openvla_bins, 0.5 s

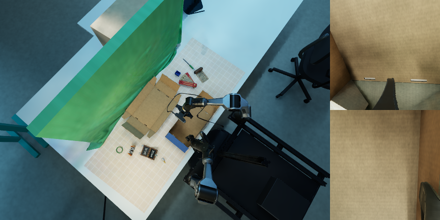R 130 39 1188, -12 39 92, -78 -61 16, 2. L 181 228 1131, -34 -4 94, 53 81 23, 64. Camera 1218, 0 -21 -98

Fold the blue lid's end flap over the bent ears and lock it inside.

128 128 128 128 128 128 0 129 129 131 125 134 121 162
